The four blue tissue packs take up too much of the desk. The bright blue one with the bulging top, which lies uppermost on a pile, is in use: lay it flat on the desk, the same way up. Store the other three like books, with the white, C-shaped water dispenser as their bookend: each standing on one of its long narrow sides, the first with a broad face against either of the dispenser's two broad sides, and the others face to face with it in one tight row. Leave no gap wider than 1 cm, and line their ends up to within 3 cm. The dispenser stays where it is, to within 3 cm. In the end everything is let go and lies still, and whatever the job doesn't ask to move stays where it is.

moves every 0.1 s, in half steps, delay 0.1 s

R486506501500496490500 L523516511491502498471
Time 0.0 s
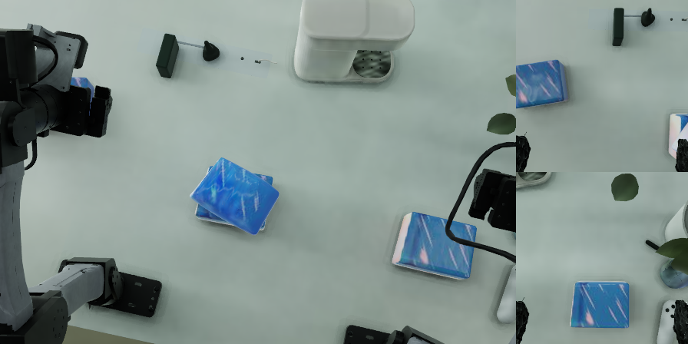C577 R584690291511587548598500478094 L427690325509588546598502479094

R474512502500490480500 L544532523485504495471
R464514502502488471500 L565546535478506494485
R481498498507494474500 L547532527483502496500
R483494498509496476500 L546528523485502497500
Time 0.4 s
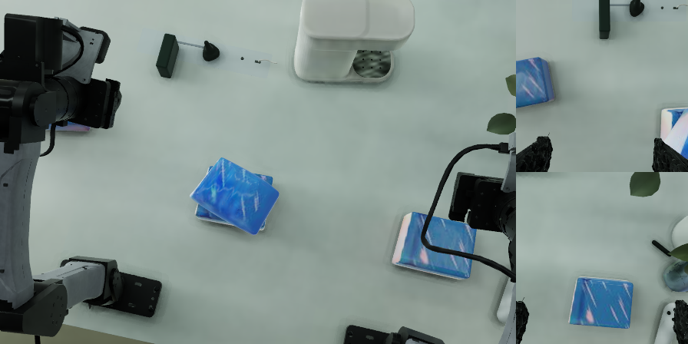C577 R578694291512588546599493488094 L434696329512592537597498474066

R478498501509494476500 L552524522487502497500
R461510500507488476500 L567530524485506497500
R473502500508492480500 L551524520487504499500
R477500499510494479500 L553524517488504501500
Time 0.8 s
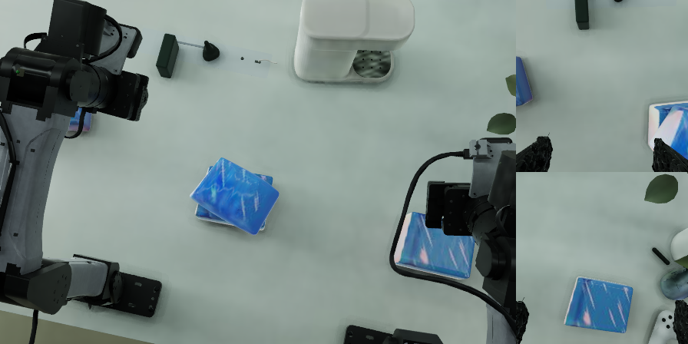C577 R572696291516586548599484496094 L442702331513595528596495471066

R474502502510492479500 L558524514490504500500
R461508500509486477500 L570534513486506501500
R476502501510492481500 L554528511488504501500
R480500502513494483500 L553530509488502503500
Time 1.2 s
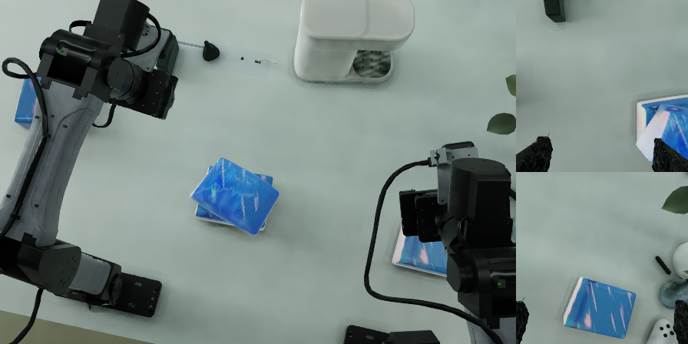C577 R564700291518584550596474508094 L452710333513598517594493467066

R476502503514492481500 L559530506488504503500
R464508502514486479500 L572536503487506505500
R476502503513490483500 L556530504489504504500
R480500504515492484500 L551532499489502504500
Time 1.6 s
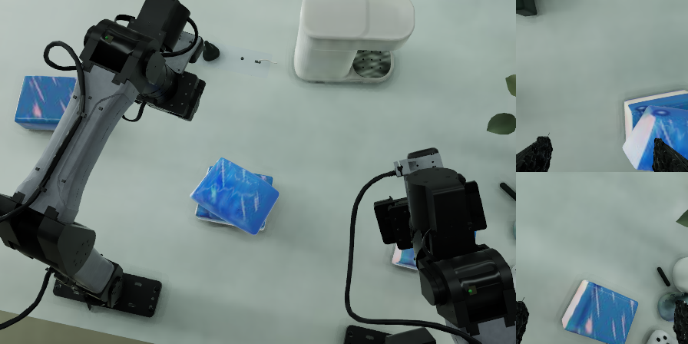C577 R556703290519582554592466519094 L462717333511599508593492463066

R478502505517490484500 L552534495489502506500
R466508501517484482500 L565542490487506507500
R478502503515490486500 L554534492489504506500
R481500506517492486500 L551536489489504506500
